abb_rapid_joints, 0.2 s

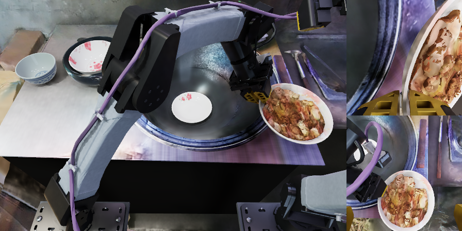R joints -12 76 98 -83 -6 -12, 273 -273 321, 49 0 -87, 2 -100 1, 93. L joints -47 136 122 -62 34 -27, 279 -206 103, -27 -52 -81, -32 -74 58, 5. Camera -105 13 559, 59 2 -81, 1 -100 -2
T_ROB_R: MoveAbsJ [-12.0,76.2,97.9,-83.2,-5.7,-12.1], vmax, fine, tool0;
T_ROB_R: g_MoveTo 93.0;
T_ROB_L: MoveAbsJ [-47.1,135.7,121.6,-62.4,33.6,-27.0], vmax, fine, tool0;
T_ROB_L: g_MoveTo 5.3;

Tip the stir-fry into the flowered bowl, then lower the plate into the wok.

T_ROB_L: MoveAbsJ [-43.1,125.0,104.7,-51.6,31.1,-31.7], vmax, fine, tool0;
T_ROB_L: g_MoveTo 0.0;
